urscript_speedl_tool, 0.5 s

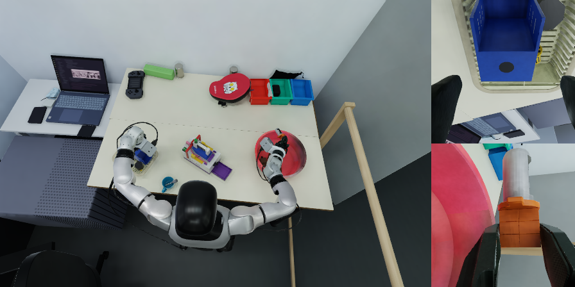R 338 928 517, 43 26 87, 30 -94 14, 29. L -345 946 476, -22 97 13, -49 1 -87, 73. Camera 1083, 2 88 47, 100 -2 0

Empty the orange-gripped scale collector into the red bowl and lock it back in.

speedl(in_tool([-0.073, -0.082, 0.016, 0.41, -0.26, 0.51]), a=5) # right
rq_move(206) # right
speedl(in_tool([0.000, 0.000, 0.000, 0.00, 0.00, 0.00]), a=5) # left
rq_move(27) # left
